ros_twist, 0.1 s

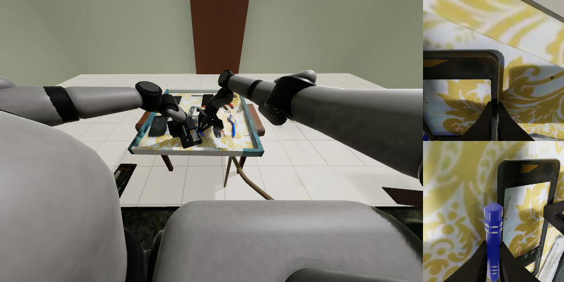R 496 113 17, -27 48 -83, -33 77 55, 10. L 449 185 13, 16 7 -98, -38 92 1, 5. Base. Camera 66 58 393, 69 0 -72, 0 -100 0

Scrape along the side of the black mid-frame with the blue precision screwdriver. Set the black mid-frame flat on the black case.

right_twist: {linear: {x: -0.071, y: -0.026, z: 0.004}, angular: {x: 0.04, y: 0.02, z: 0.00}}
right_gripper: {position: 0.000}
left_twist: {linear: {x: 0.000, y: 0.000, z: 0.000}, angular: {x: 0.00, y: 0.00, z: 0.00}}
left_gripper: {position: 0.000}
cmd_vel: {linear: {x: 0.000, y: 0.000}, angular: {z: 0.00}}
